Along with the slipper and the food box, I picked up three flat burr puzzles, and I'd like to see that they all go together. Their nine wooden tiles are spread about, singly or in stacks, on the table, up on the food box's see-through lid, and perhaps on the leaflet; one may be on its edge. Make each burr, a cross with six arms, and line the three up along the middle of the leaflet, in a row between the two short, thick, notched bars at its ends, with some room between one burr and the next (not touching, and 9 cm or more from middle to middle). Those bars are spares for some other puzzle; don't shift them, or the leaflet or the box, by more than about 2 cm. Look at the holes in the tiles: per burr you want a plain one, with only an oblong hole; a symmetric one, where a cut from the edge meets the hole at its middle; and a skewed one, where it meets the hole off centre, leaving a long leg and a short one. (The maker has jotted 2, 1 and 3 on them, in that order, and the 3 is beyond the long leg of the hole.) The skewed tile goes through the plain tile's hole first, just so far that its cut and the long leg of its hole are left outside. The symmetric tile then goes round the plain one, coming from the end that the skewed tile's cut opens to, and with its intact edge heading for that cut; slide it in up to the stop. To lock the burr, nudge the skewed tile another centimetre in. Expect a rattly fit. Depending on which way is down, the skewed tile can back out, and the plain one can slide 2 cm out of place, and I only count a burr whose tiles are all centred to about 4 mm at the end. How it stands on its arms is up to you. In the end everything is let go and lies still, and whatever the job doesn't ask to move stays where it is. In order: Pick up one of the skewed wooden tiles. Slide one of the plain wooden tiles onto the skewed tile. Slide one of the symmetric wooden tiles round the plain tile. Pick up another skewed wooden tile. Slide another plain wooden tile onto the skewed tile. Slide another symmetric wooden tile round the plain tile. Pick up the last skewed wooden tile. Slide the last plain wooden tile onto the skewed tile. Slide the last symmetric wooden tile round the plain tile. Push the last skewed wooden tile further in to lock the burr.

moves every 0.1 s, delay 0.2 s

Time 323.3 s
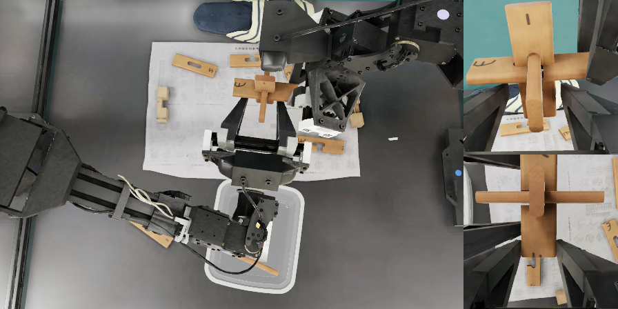C577 R520640302459591504512501599027 L511645304512502599599500488040

L497500458
L497501466498503503500
L498502476496505506500
R503503501502500496490 L498500483493509510500
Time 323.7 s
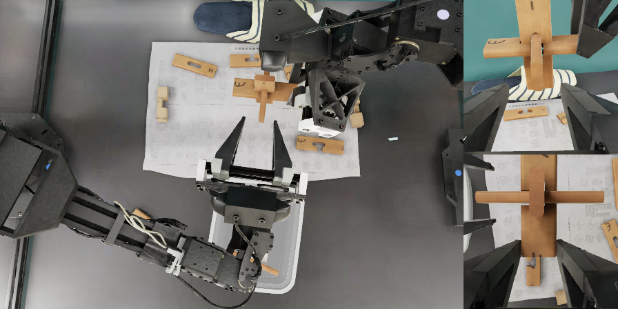C577 R520640302458591504512501599027 L510644292513502599599500487040

R505505503505500493490 L495498486491512512500
R511511505509500488490 L493496489490514513500
R515516504511500484490 L492497492490514514500
R521522506512500482490 L492497499490514514500
